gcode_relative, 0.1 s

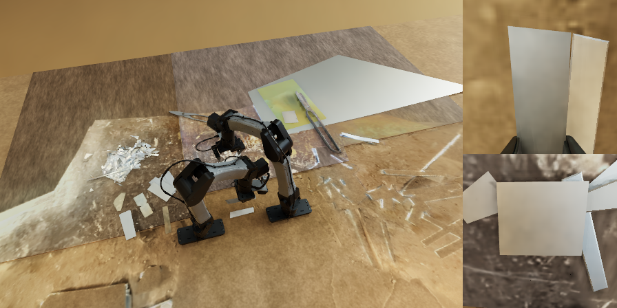R 300 5 99, -2 -1 -100, 15 -99 0, 98. L 85 -9 58, 0 2 -100, -100 0 0, 23. Camera -450 184 1130, 58 -15 -80, -24 -97 0

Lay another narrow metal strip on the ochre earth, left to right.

T1 G91 G1 X-0.9 Y0.3 Z-7.7 A0.1 B-0.3 C-0.1 S98.2
T2 G91 G1 X0.0 Y0.0 Z0.0 A0.0 B0.0 C0.0 S18.4
